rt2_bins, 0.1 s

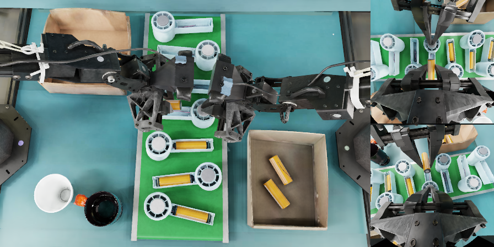R 74 -56 97, 12 66 -74, 98 -19 -1, 0. L 79 28 109, -1 -43 -91, -100 1 1, 20. Camera -156 -17 781, 27 1 -96, 2 -100 -1

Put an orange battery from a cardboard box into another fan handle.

0 128 128 128 128 128 128 255 127 128 123 128 129 128 255
